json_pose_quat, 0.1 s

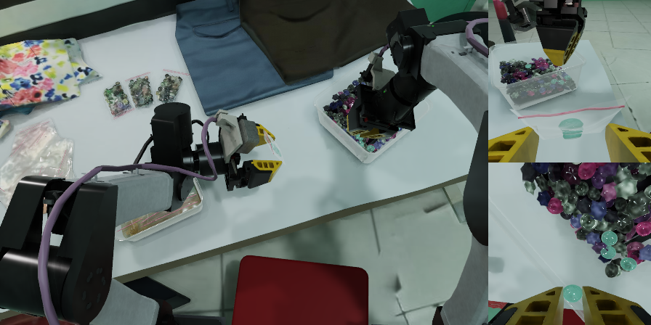R 371 -117 88, -1 40 -92, -3 -92 -40, 13. L 310 43 123, 25 -94 -25, -96 -26 2, 48. Camera -4 -2 745, 42 13 -90, 5 -99 -12
{"right": {"position": [0.371, -0.117, 0.088], "rotation": [0.204, -0.979, 0.013, 0.007], "gripper": 0.013}, "left": {"position": [0.310, 0.043, 0.123], "rotation": [0.378, 0.631, -0.476, 0.483], "gripper": 0.048}}

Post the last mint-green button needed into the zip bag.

{"right": {"position": [0.370, -0.102, 0.137], "rotation": [0.272, -0.954, 0.124, 0.015], "gripper": 0.010}, "left": {"rotation": [0.378, 0.632, -0.475, 0.482], "gripper": 0.044}}
